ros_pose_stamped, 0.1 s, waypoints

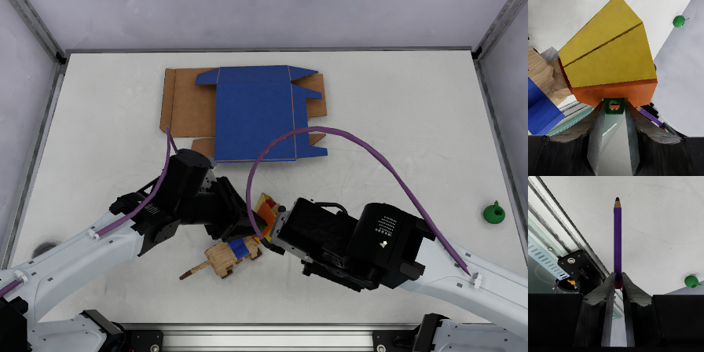R 120 -136 197, 20 6 -98, 91 -37 17, 7. L 217 21 132, 23 -71 -67, 38 -57 73, 21. Camera -25 -3 869, 42 1 -91, 0 -100 -1
right_pose: {position: {x: 0.1204, y: -0.1358, z: 0.1971}, orientation: {x: 0.821, y: 0.561, z: 0.100, w: 0.033}}
right_gripper: {position: 0.0070}
left_pose: {position: {x: 0.2168, y: 0.0209, z: 0.1325}, orientation: {x: 0.885, y: 0.225, z: 0.026, w: 0.408}}
left_gripper: {position: 0.0209}

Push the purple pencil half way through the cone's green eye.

right_pose: {position: {x: 0.1190, y: -0.1184, z: 0.2077}, orientation: {x: 0.854, y: 0.480, z: 0.199, w: 0.025}}
right_gripper: {position: 0.0000}
left_pose: {position: {x: 0.2164, y: 0.0204, z: 0.1319}, orientation: {x: 0.882, y: 0.227, z: 0.025, w: 0.412}}
left_gripper: {position: 0.0139}
